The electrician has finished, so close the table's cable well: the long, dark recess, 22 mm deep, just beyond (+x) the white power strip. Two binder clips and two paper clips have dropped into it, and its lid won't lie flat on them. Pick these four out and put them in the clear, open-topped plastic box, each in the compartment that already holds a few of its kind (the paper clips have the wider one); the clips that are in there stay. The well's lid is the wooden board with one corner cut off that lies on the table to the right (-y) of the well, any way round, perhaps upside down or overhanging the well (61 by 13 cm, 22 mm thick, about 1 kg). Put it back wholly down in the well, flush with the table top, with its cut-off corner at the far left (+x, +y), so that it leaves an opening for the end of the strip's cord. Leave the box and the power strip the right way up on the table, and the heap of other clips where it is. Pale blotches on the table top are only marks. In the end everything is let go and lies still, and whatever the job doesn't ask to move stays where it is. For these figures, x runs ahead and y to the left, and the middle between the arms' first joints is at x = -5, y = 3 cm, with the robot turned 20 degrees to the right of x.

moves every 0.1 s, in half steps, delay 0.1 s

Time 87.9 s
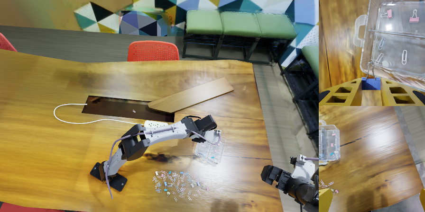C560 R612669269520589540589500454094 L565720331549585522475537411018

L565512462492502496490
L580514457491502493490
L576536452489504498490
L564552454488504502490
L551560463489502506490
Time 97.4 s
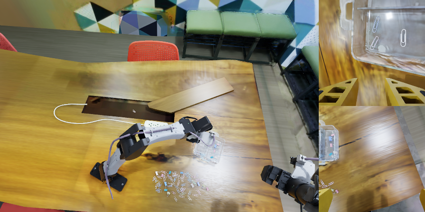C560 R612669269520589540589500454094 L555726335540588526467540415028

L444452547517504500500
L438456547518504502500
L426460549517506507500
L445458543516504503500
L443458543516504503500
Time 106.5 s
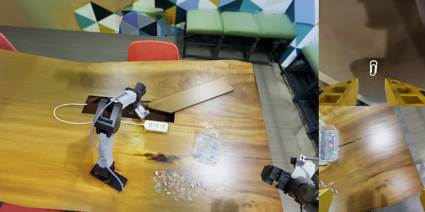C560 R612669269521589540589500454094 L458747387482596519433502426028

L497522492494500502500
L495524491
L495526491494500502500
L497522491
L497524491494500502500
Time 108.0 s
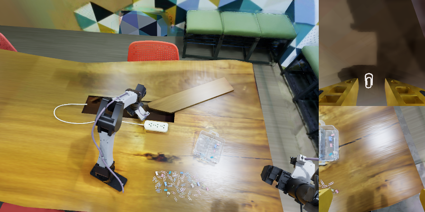C560 R612669269521589540589500454094 L458750386480597516433499426028

L501500502502500499472
L499500498500500500492
L499500498500500500494
L499500498500500500494
L499500498500500500494
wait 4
L503452508511500496494
L505406515525498491494
L513362519535498486494
L521340518543496483494
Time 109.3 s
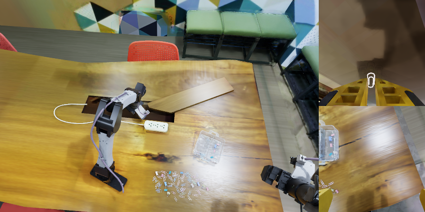C560 R612669269521589540589500454094 L458744388482596522433504426006

L552368490534494477494
L579406464525490474494
L596456447512492475494
L593484444504490475494
L583498446500488475494
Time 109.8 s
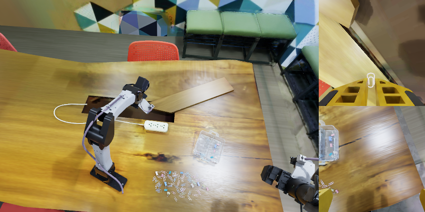C560 R612669269521589540589500454094 L470721387493591541436528428006

L559498458499488479494
L563492457501488478494
L569490455500488477494
L583490446500490475494
L564492454499492479494
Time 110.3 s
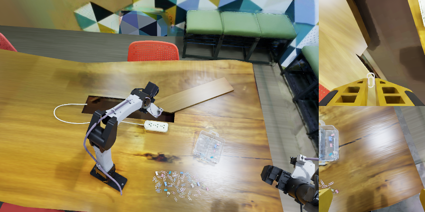C560 R612669269521589540589500454094 L483722379500591541442533426006

L563492455497490478494
L566492453497490478494
L581492446496490476494
L567492455495492479494
L566492458495490479494
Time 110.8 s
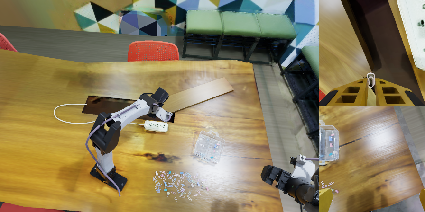C560 R612669269521589540589500454094 L497722371507592540446537424006

L570492458494490477494
L587492451491490475494
L573490462493492479494
L575492465493490479494
L577500460489490481494
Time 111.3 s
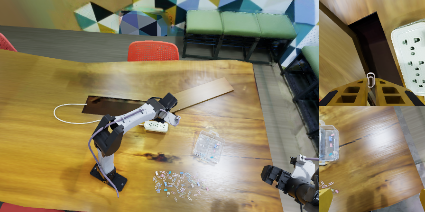C560 R612669269521589540589500454094 L509721363515591538452540422006

L589502452487490481494
L571502460488492483494
L568500459488490483494
L572500458488490483494
L588502448485490482494
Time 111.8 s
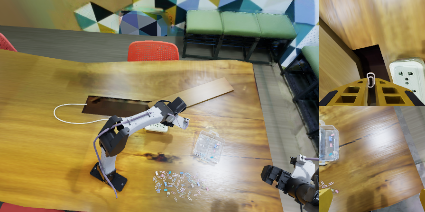C560 R612669269521589540589500454094 L521721356521591535458541419006

L571504454487492486494
L568504457485492486494
L571502456485492486494
L586502449483492483494
L568502453485492486494
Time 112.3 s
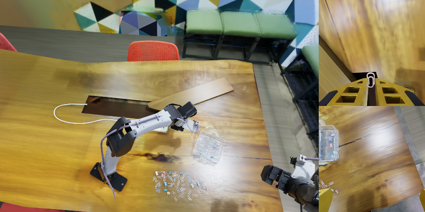C560 R612669269521589540589500454094 L535721349527591531464539416006

L568504451483492487494
L572502451481492488494
L585502445480492486494
L568504451483494489494
L568508451482492490494
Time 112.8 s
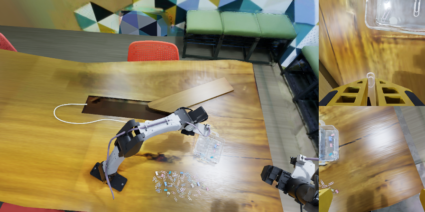C560 R612669269521589540589500454094 L549721341532591525468535412006

L571510450480492492494
L582512444480492490494
L563512450482494491494
L552532454482494498494
L544546461482492502494
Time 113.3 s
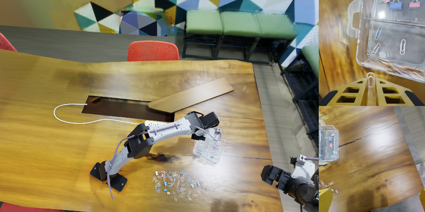C560 R612669269521589540589500454094 L561722333535592519472529409006

L544558461482494504494
L532548463484496503494
L520542472486496503494
L512532481490496501494
L509532484491498503494
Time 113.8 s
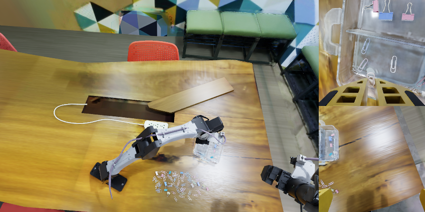C560 R612669269521589540589500454094 L566731330531594514474522406006

L507536485493498505494
L507534485493498505494
L505530485492498503494
L507526485492498503494
L507524485494500502494
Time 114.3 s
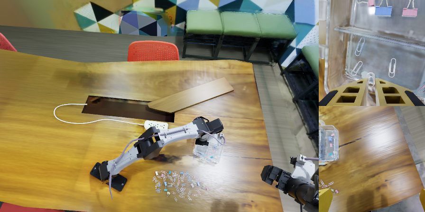C560 R612669269521589540589500454094 L566736329528595512473520406006

L505528485492500503494
L505524483494500502494
L505520485494500502494
L505516485
L507516485
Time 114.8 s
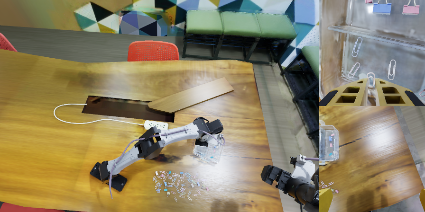C560 R612669269521589540589500454094 L565739329527596512473519406006

L507512485
L507510485
L507508485
L507508485
L507508485
L507508485
L506508487
L506508487
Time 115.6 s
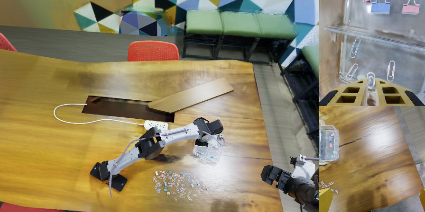C560 R612669269521589540589500454094 L565739329526596511473519406006

L506508487
L506508487
L506508487
L506508487
L506508487
L505506490
L504502492
L504502492
L504502492
L504502492
L504502492
L504504492
L504504492
L502504495
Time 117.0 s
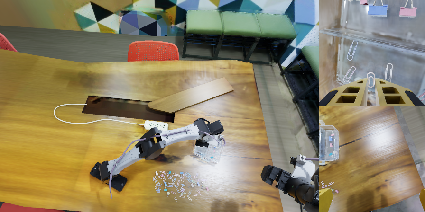C560 R612669269521589540589500454094 L566740328526596510473518405006

L502502495
L503502497
L501502497
L501502496
L501502496
L501502496498498501514
L501502496498500501511
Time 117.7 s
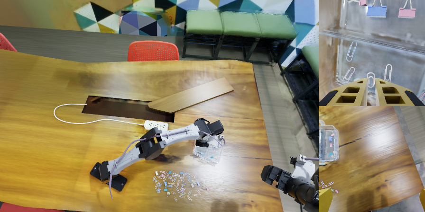C560 R612669269521589540589500454094 L566740328526596510473517405007

L501502497497500499507
L503502497
L501502497
hold
hold
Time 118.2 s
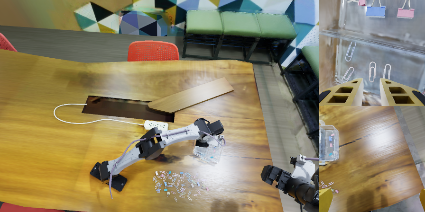C560 R612669269521589540589500454094 L566740328526596509473517405017

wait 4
L504458501503500490500
L508412504507498483500
L486382522508496480505
L470352540510494475505
L452378557509492482511
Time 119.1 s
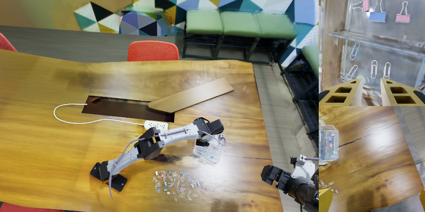C560 R612669269521589540589500454094 L566734328531595510474519405020

L435422569507492491509
L426468573504492501500
L444488545
L447482542503498501509
L443470548504498499509
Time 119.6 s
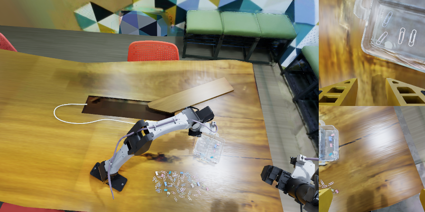C560 R612669269521589540589500454094 L555726340532594514483521404032

L434464555504498499500
L452462544
L449466548506498498509
L441472548504498499509
L434472553503498501500
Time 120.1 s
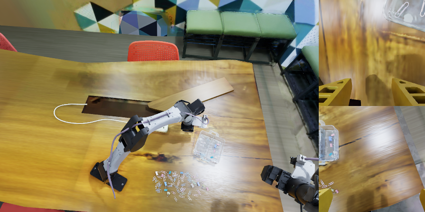C560 R612669269521589540589500454094 L545726349529594515486520403044

L449468543
L446470544504500499509
L437472543503500501509
L430474548501498502505
L445472536
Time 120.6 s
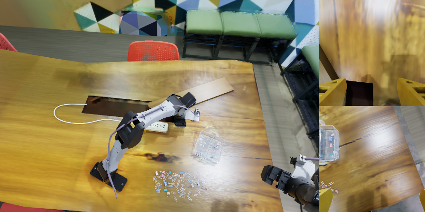C560 R612669269521589540589500454094 L535726359527595515490519402055

L441474538503498501509
L435474540503500501509
L427474547501500502500
L442474535
L442474539502500499509
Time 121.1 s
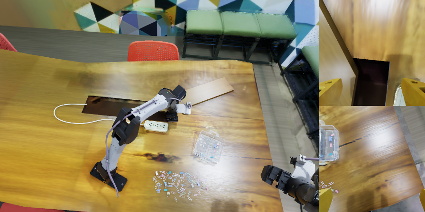C560 R612669269521589540589500454094 L524727369524596515494517402064

L441474542502498499509
L434474547500498500500
L449474535
L449474543502500499509
L448474550502500499509
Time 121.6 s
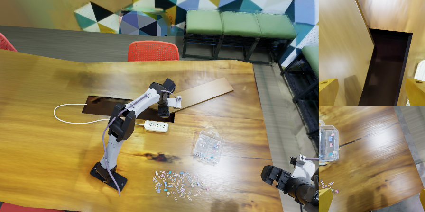C560 R612669269521589540589500454094 L512727377521597514499515401075

L444478558502500499500
L456490545
L450504545499500503509
L449504543497500503509
L452502544498500501500
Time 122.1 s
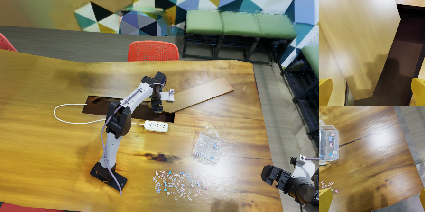C560 R612669269521589540589500454094 L502725386521597515502514401087

L455500541498500501500
L464508532496500501500
L478516521
L484520514494502502500
L484516510494504502500
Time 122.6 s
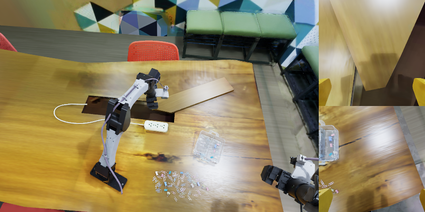C560 R612669269521589540589500454094 L495728393519597513505512401089

L487512511
L485510512498502501500
L485508512
L485508512496502501500
L487508511
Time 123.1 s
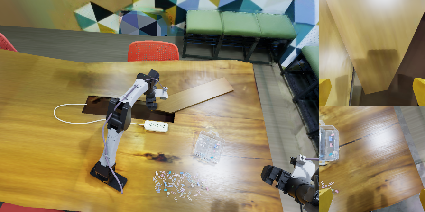C560 R612669269521589540589500454094 L493731393518598510505509401089

L488504508
L491500505
L493496505
L493496505
L493496505
L493496505
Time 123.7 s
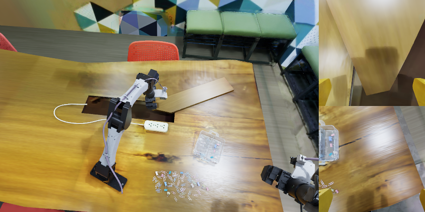C560 R612669269521589540589500454094 L492733394517598508505508400089

L495496504
L497498503
hold
hold
hold
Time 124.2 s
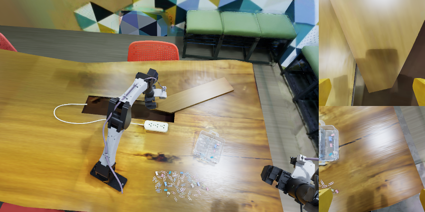C560 R612669269521589540589500454094 L492732395518598509504508400089

L499506498
L499512498498500501500
L499518496496500501500
L499518496
L499520496
L499518498496500501500
L501522496
L501522496
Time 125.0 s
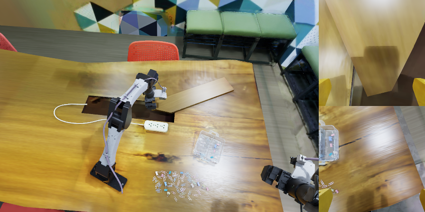C560 R612669269521589540589500454094 L492734394517598507504506400089

L499518496496500501500
L499520496
L499526496494500502500
L499520496
L499520496
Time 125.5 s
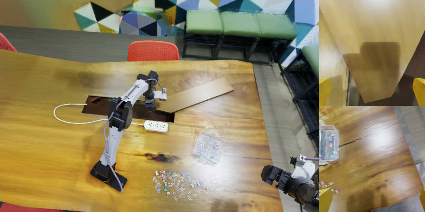C560 R612669269521589540589500454094 L492738394516599504503504400089

L499514496496500501500
L501516496
L501516496
L499516496496500501500
L498518494
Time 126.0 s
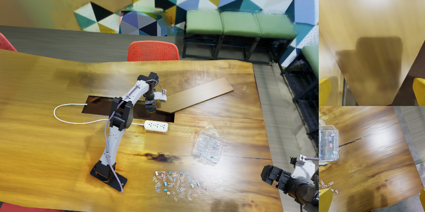C560 R612669269521589540589500454094 L491740393516599502503502400089

L498522494494500502500
L498518494
L498520494
L499516496496500501500
L498518494
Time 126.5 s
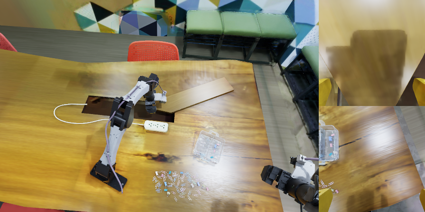C560 R612669269521589540589500454094 L491743393515599500503500400089

L498516494
L498518494496500501500
L497520492497500503500
L497524492495500504500
L497522492
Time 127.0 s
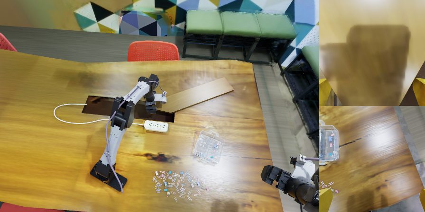C560 R612669269521589540589500454094 L491745392514599499503498400089

L500500500500500500500
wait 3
L501500502
L501498502
L501498502502500499460
L500498500500500500460
L499500498500500500460
L500500500500500500460
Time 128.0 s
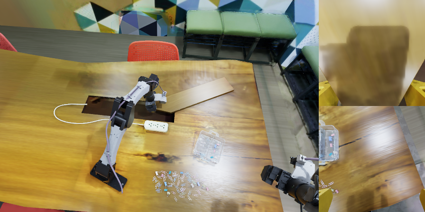C560 R612669269521589540589500454094 L491745393515599499503498400066

L499500498500500500460
L499498498500500500460
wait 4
L491474499501500504490
L484450497502500506490
L470434498501500508490
L457426498503500509490
